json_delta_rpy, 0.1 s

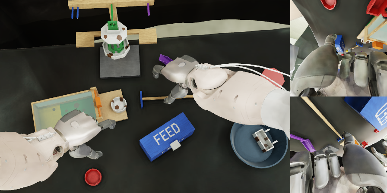R 523 -94 62, -4 21 -98, -98 -21 0, 71, tips -57 -57 202, -54 -142 201, -22 -78 97, -3 -80 91, 16 -86 80. L 377 106 109, -3 -30 -95, 86 -50 13, 68, tips -53 59 199, -52 140 199, -25 79 98, -3 80 93, 15 86 83. Camera 169 10 1055, 32 -4 -95, -12 -99 0

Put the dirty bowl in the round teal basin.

{"right": {"position": {"x": -3.2, "y": 25.7, "z": 0.4}, "rotation": {"roll": 0.6, "pitch": 0.1, "yaw": 2.6}, "grip": 0.77}, "left": {"position": {"x": -11.9, "y": 0.7, "z": -0.4}, "rotation": {"roll": -2.4, "pitch": -1.9, "yaw": -6.6}, "grip": 0.75}}
